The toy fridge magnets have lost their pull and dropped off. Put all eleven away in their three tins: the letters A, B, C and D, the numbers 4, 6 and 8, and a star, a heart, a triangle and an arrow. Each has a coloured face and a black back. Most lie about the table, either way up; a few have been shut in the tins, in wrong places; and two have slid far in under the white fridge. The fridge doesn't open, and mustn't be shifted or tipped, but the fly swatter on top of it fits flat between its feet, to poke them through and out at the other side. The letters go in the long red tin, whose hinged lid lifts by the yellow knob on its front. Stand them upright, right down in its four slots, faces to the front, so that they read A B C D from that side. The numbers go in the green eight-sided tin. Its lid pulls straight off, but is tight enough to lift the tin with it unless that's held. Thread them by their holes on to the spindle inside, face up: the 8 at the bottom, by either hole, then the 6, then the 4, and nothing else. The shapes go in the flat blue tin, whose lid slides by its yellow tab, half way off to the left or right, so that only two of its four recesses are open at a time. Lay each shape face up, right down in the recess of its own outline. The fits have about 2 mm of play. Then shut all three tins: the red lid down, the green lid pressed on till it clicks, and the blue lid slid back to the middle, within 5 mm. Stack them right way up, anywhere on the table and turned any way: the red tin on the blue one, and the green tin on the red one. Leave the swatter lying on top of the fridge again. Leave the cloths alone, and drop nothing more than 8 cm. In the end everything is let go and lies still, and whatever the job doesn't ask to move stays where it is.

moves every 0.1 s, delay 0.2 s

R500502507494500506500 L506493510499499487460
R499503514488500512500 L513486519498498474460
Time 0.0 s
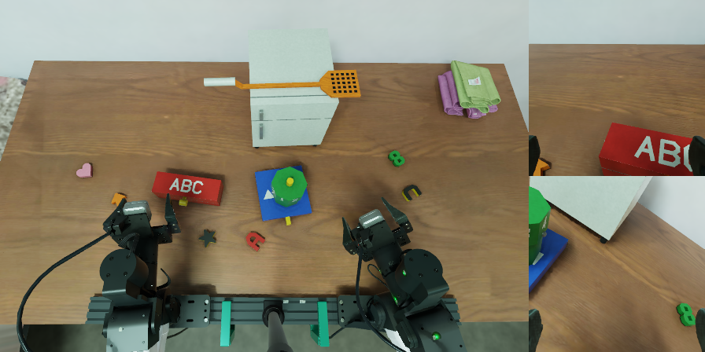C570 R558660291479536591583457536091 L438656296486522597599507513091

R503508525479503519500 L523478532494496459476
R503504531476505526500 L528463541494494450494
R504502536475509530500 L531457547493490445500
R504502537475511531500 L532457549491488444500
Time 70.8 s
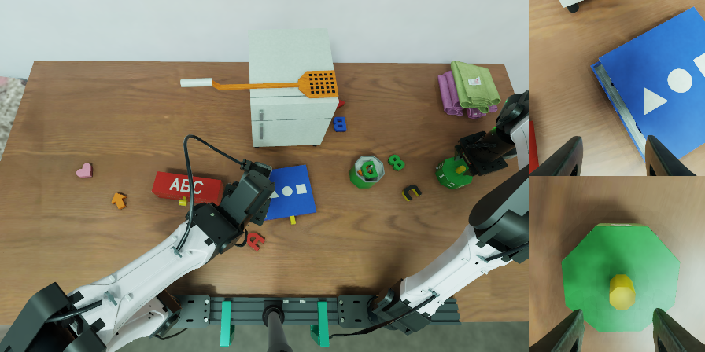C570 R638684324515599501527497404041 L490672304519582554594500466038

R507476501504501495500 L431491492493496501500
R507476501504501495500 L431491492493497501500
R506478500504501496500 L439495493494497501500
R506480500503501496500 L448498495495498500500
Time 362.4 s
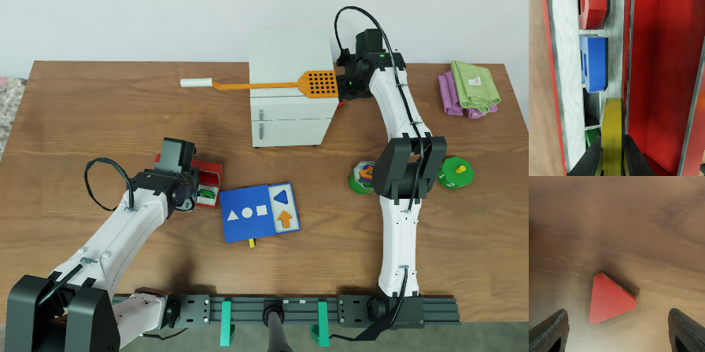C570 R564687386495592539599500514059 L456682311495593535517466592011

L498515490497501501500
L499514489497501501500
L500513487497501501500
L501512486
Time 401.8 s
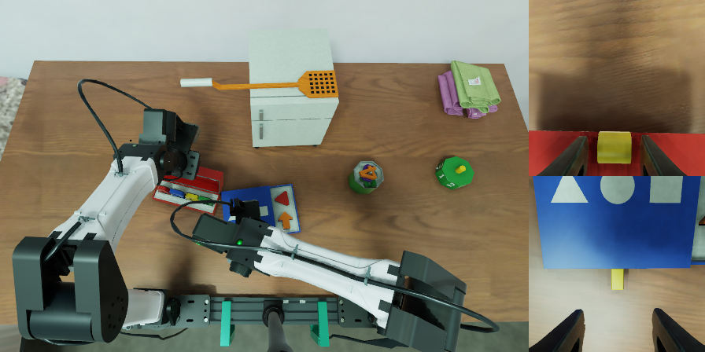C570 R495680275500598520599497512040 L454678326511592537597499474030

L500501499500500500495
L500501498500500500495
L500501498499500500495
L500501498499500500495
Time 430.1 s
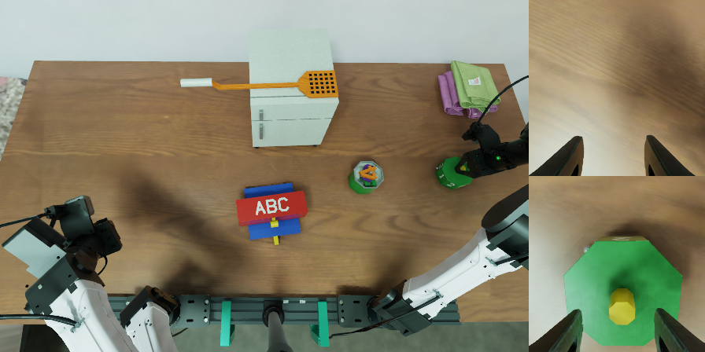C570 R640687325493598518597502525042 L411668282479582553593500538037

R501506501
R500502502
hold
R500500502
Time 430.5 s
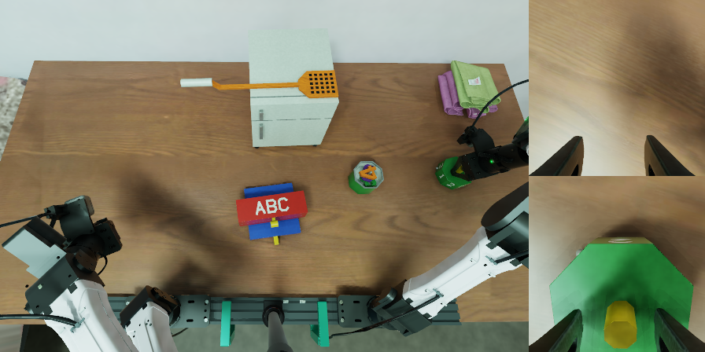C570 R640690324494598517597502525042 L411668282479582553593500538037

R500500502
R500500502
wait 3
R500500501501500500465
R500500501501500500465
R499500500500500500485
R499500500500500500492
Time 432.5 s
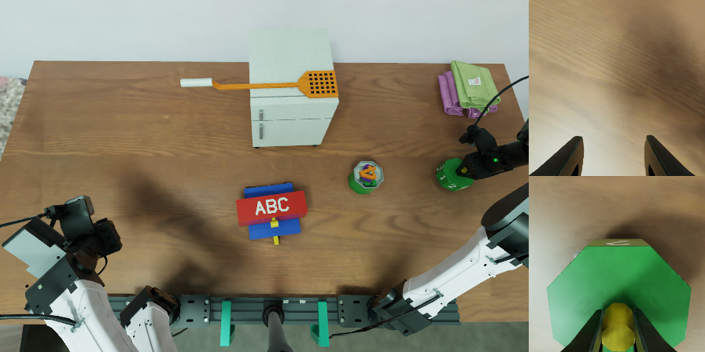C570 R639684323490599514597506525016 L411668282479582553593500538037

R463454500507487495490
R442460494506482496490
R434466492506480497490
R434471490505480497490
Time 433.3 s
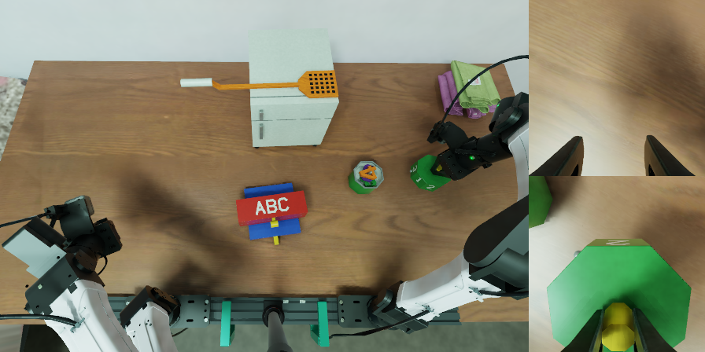C570 R603669316487599511583504555016 L411668282479582553593500538037

R435477489505483499490
R455488493505488500490
R476499496504494500490
R493500499503499500490
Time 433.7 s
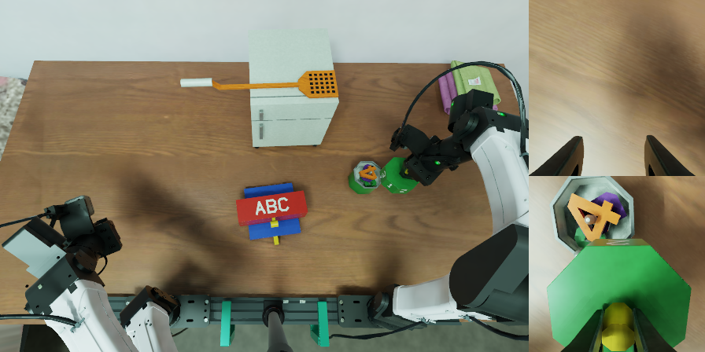C570 R584666313486598511571503570016 L411668282479582553593500538037

R496495500503500500490
R498490503504501500490
R498490503504501500490
R498490503504501500490
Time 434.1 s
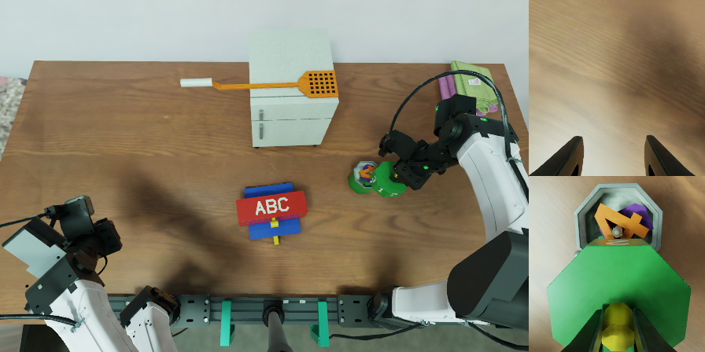C570 R583668313486598510571503570016 L411668282479582553593500538037

R498490503504501500490
R498490502504500500490
R499492502503500500490
R499495502
R499498502
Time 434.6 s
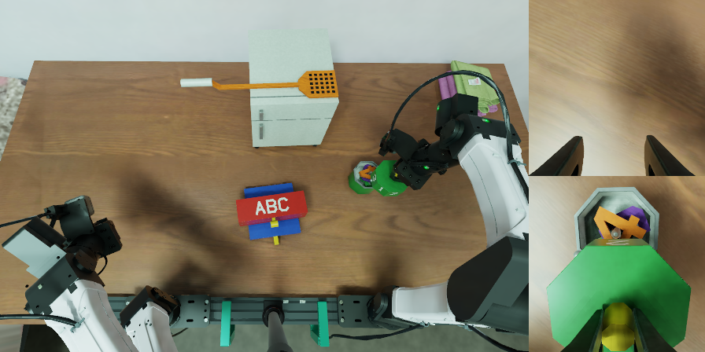C570 R583666313486598513571501570016 L411668282479582553593500538037

R499499502
R500499502
R500499502
R500499501
hold
R500499501
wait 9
R496499504502500500490
R490499506
R483499509504499500490
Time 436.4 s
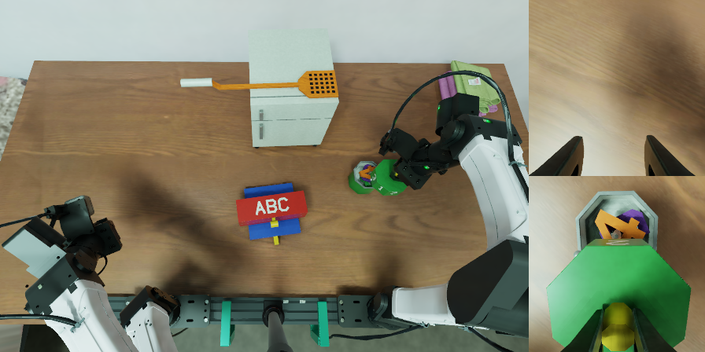C570 R582666314486598514571500570016 L411668282479582553593500538037

R479499511505499500490
R483504508504500500490
R488511502
R494520496498502501490
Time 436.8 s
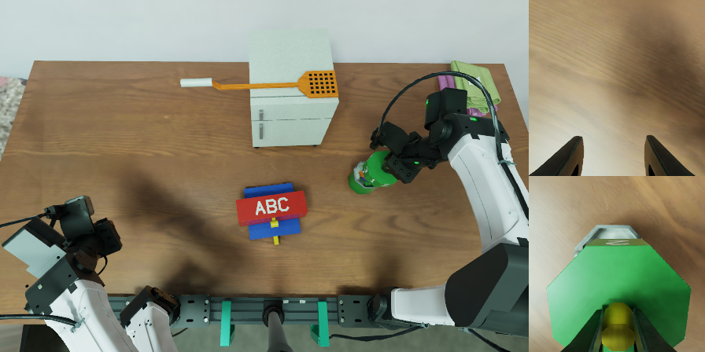C570 R575665320486597522569493572016 L411668282479582553593500538037

R498526492496502501490
R500525490495501501490
R500523490495501500490
R500519491495501500490
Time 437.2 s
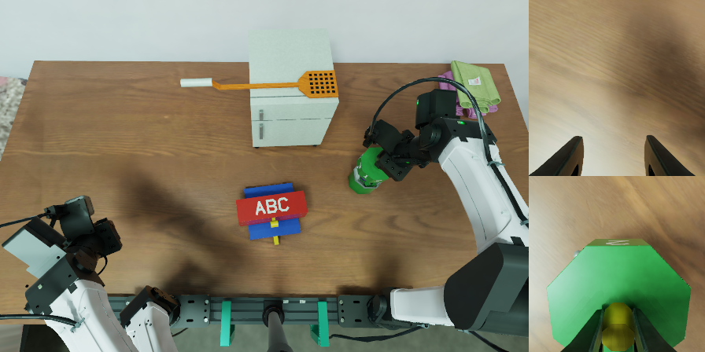C570 R574668321486596524569492572016 L411668282479582553593500538037

R500517490495501500490
R500515490495500500490
R500514490494500500490
R500513490495500500490
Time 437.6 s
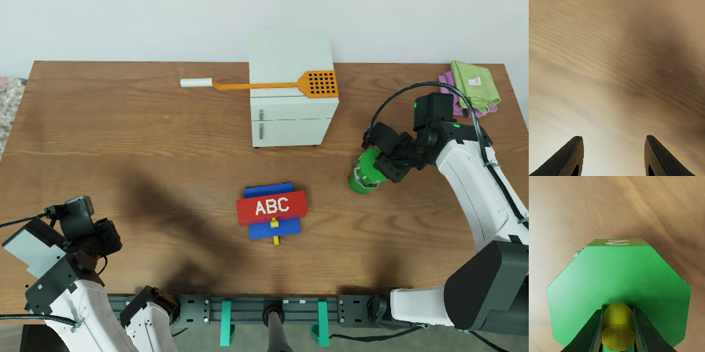C570 R574670321486596524570492571016 L411668282479582553593500538037

R500513491495500500490
R500512491495500500490
R501508495497500500490
R501506497
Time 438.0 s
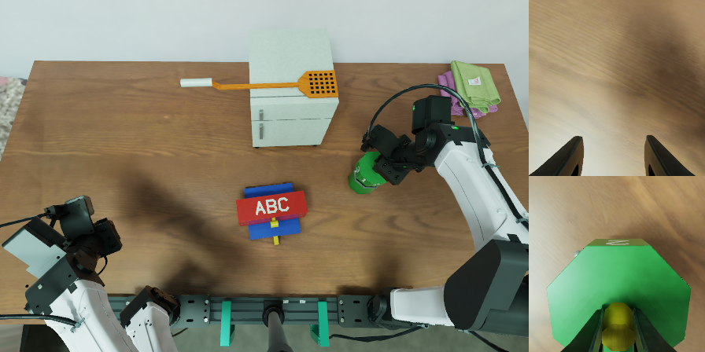C570 R574671319486596522570494571016 L411668282479582553593500538037

R501505498
R501502499
hold
hold
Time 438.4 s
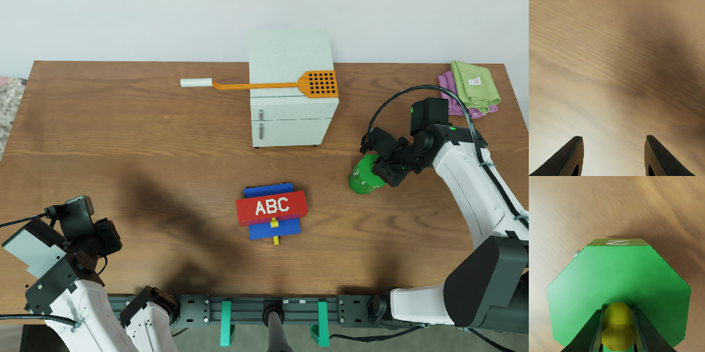C570 R574673319486597521570495572016 L411668282479582553593500538037

hold
R501502500
R501503500499500500490
R501504500
R501505501498500500490
R501504501
R501504501
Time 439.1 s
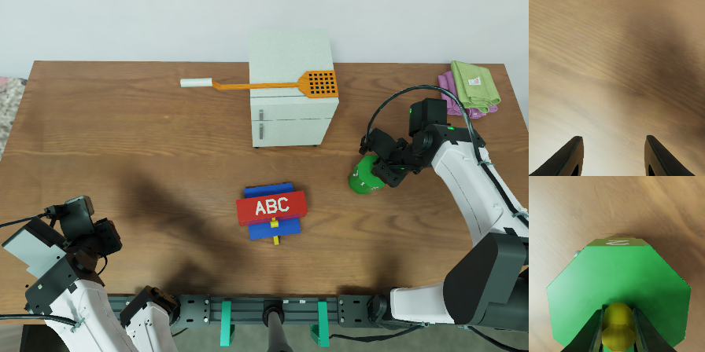C570 R574674318485597519570496572016 L411668282479582553593500538037

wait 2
R501499503
R501499505502500500490
R501499506
R500498507503500500490
R500498506
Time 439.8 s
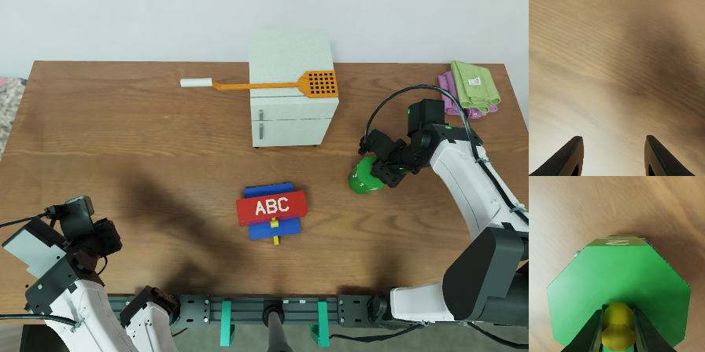C570 R574675319485597518570497572016 L411668282479582553593500538037

R500498505
R500499504
R500500504
R500502504
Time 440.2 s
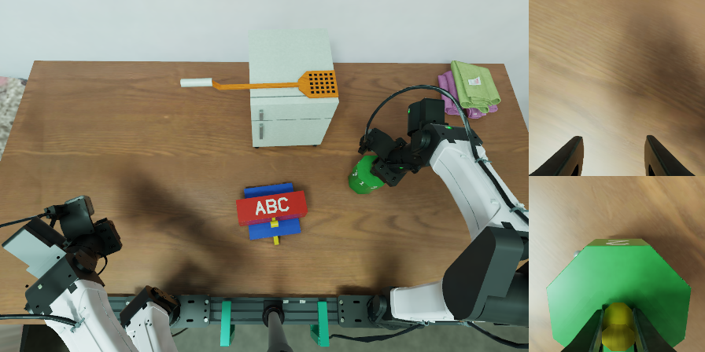C570 R574675319486597519570496572016 L411668282479582553593500538037

R500503503500500500490
R500504503
R500504503
R500505503498500500490
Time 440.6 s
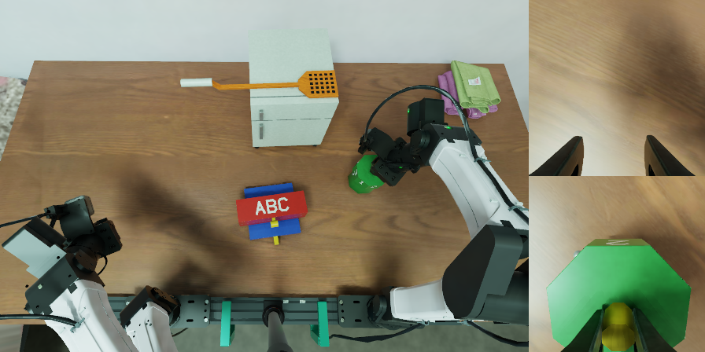C570 R574676320486597519570496572016 L411668282479582553593500538037

R500507503497500500490
R500508504495500500490
R500505505495500499490
R500505504495500499490
R500506504496500499490
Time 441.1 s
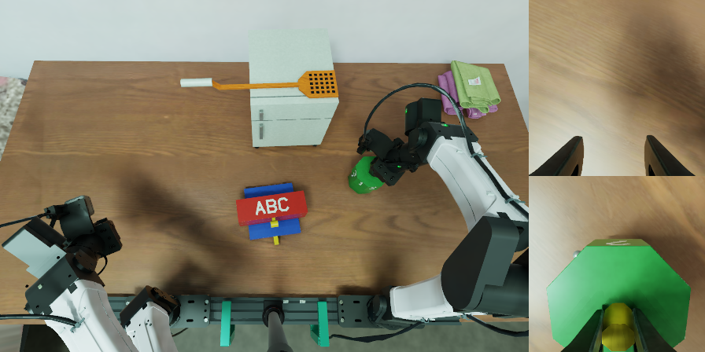C570 R574678320485598515570500572016 L411668282479582553593500538037

R500506504497501499490
R500505503
R500506502
R500506502
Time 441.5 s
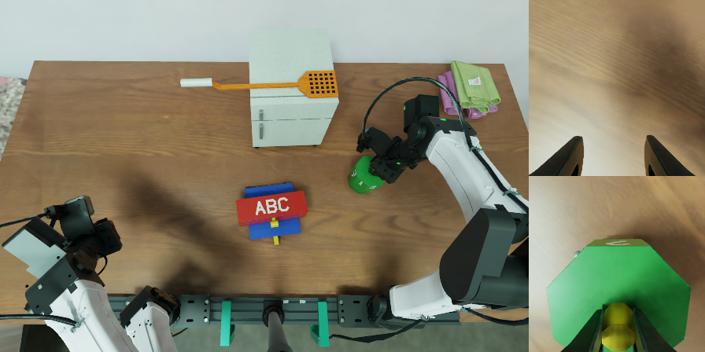C570 R574678320486598513570501572016 L411668282479582553593500538037

R500506502
R500506502
R500506502
R500506502
R500496503499500499490
R501487504
R501475505
R501464508
R500455512506500499490
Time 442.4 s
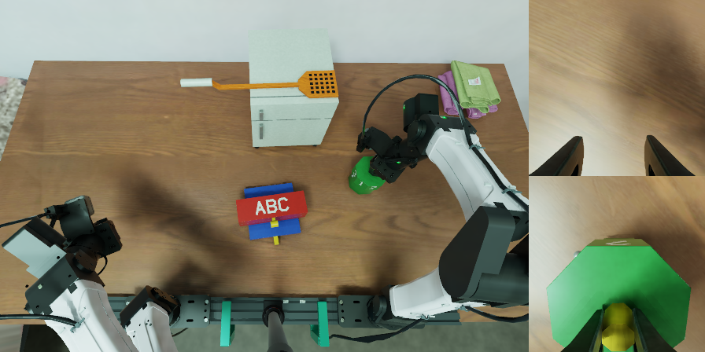C570 R574677319486599508570504572016 L411668282479582553593500538037

R499453513507500499490
R490453506506498500490
R480452501507496500490
R464453493508491500490
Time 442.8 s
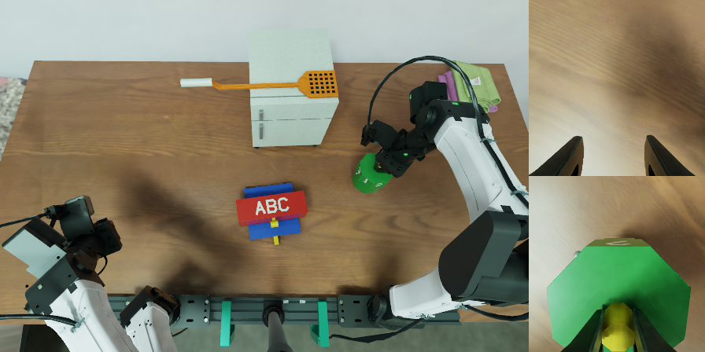C570 R573666319486599505569506573016 L411668282479582553593500538037

R452452487509488500490
R445453484509484501490
R443456484509481502490
R442461485508480502490
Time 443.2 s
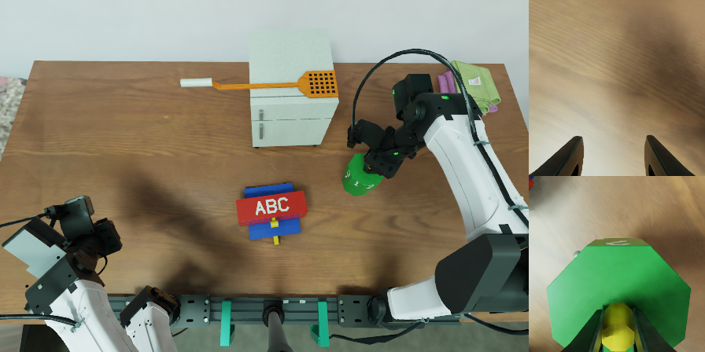C570 R559659313485599503557506582016 L411668282479582553593500538037

R441463485508479503490
R440465484508482503490
R440467484507484504490
R439471483506489503490
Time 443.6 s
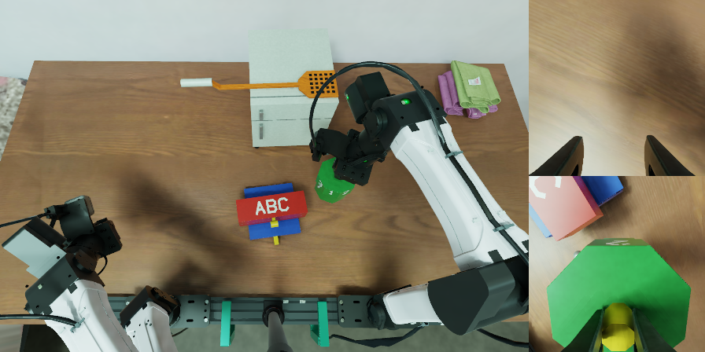C570 R537651306484599501531504595016 L411668282479582553593500538037

R439475484505492503490
R440482485503494502490
R442486486502496502490
R461494492503498502490
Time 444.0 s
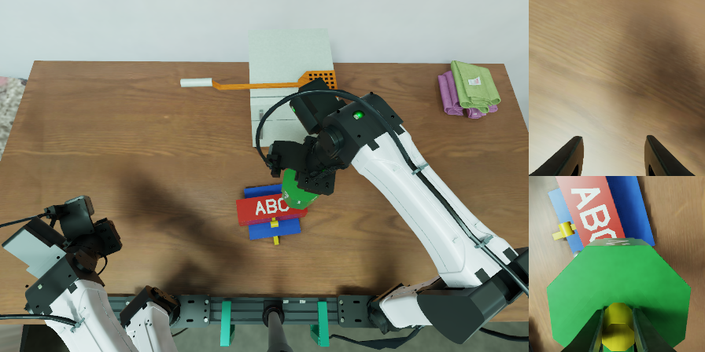C570 R518647300482598501517502598016 L411668282479582553593500538037

R479501497503500502490
R494499502503502502490
R499498502
R499496500
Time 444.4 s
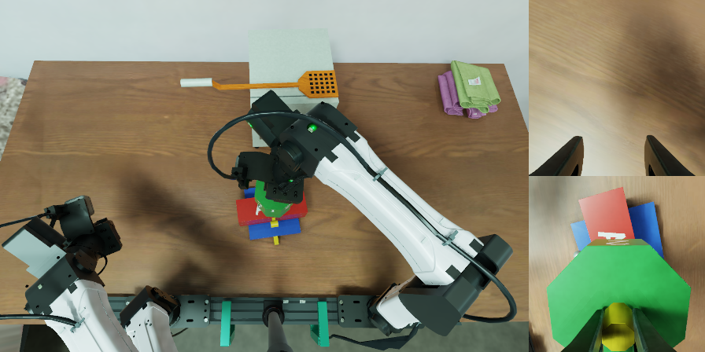C570 R508648298482598501513502599016 L411668282479582553593500538037

R499495500
R499495500
R499495500
R499495500
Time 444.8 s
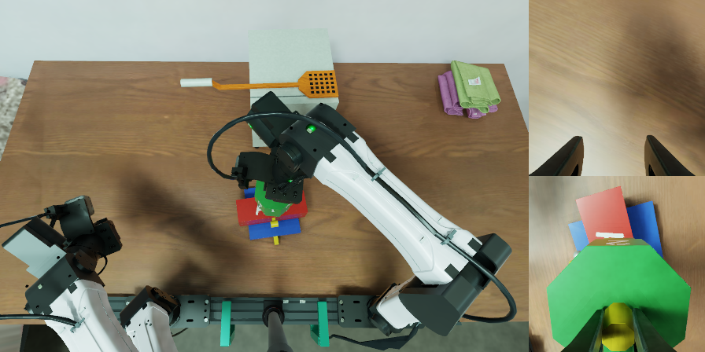C570 R508648298482598501514502599016 L411668282479582553593500538037

R499495500
R499495500
R500495500
R500495500
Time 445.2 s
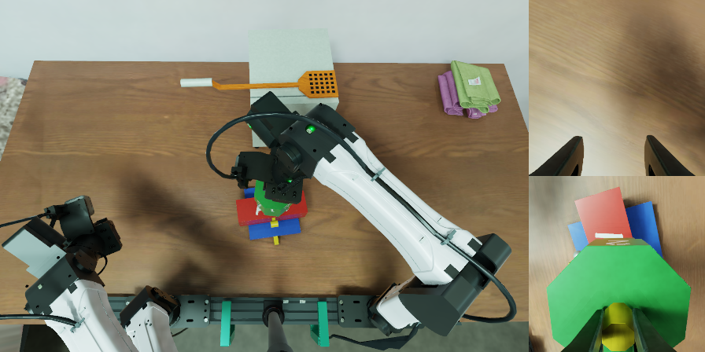C570 R508648298482598501515501599016 L411668282479582553593500538037

R500495500
R500495500
R500495500
R500496500
R499497500
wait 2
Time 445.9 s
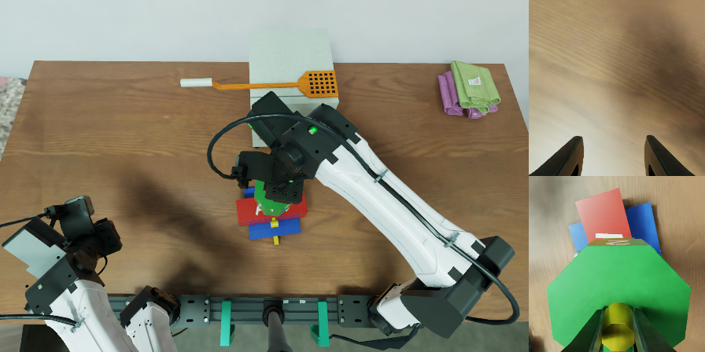C570 R508647298482598502515501599016 L411668282479582553593500538037

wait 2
R500506500
R501513500
R502523498
R505532495497500498490
R504529496497500498490
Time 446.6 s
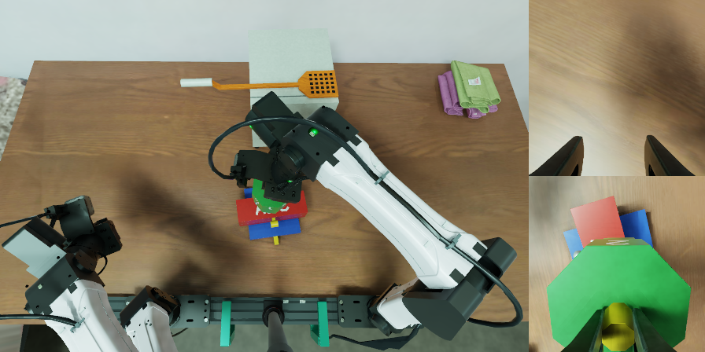C570 R507650299479598505515498599016 L411668282479582553593500538037

R504522496497500498490
R503513497
R503509497
R503507496
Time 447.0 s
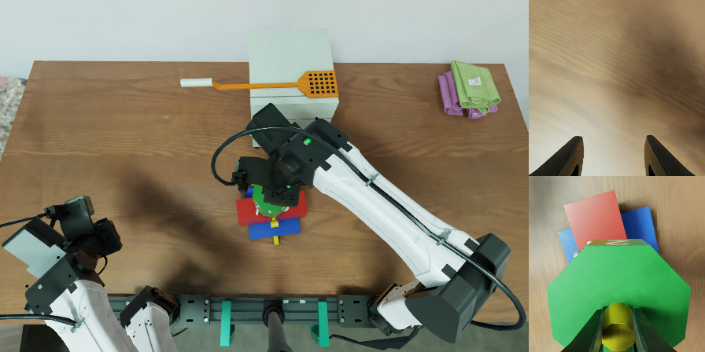C570 R507655299480598504515499599016 L411668282479582553593500538037

R504507496
R504507496
R503508496
R503506497
R501503499
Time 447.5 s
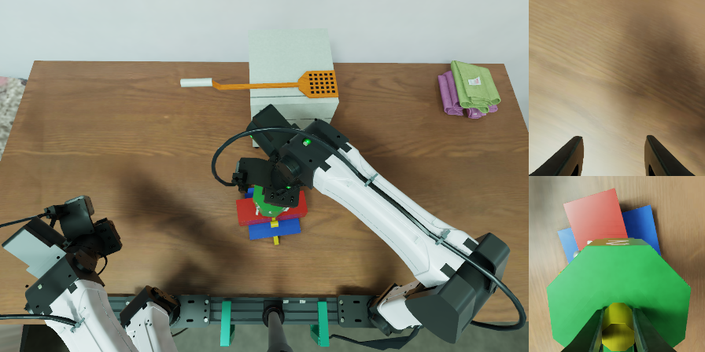C570 R508656298481598503515500599016 L411668282479582553593500538037

hold
hold
hold
R500501500500500500526
R500501500500500500526
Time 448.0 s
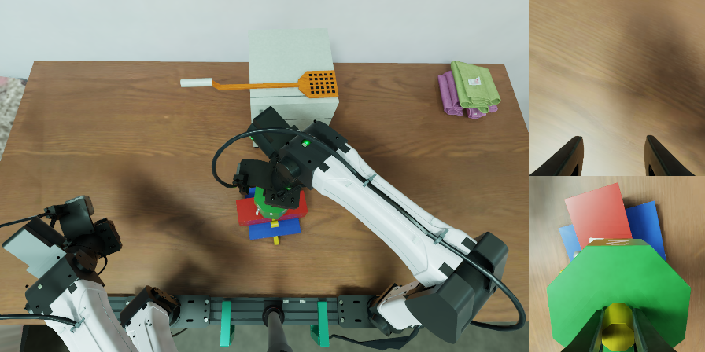C570 R508657298481598503515500599020 L411668282479582553593500538037

R501501500500500500517
R501502499
R501503499
R501503499
